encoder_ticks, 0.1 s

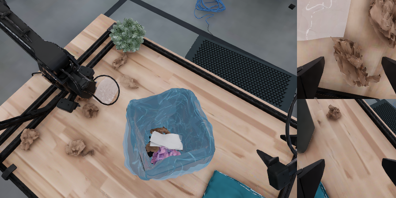R joints -49 47 46 -48 -16 -17, 153 -271 194, 30 60 -74, 89 -45 0, 79. L joints 0 55 24 -58 0 -15, -3 347 27, 1 0 -100, -97 -24 -1, 74. Camera -110 -60 710, 33 25 -91, 57 -82 -1
1492,2585,2568,1501,1867,1854,79,2043,2673,2325,1388,2043,1878,74

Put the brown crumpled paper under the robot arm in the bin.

1492,2585,2568,1501,1867,1854,79,2042,2684,2315,1408,2044,1880,74
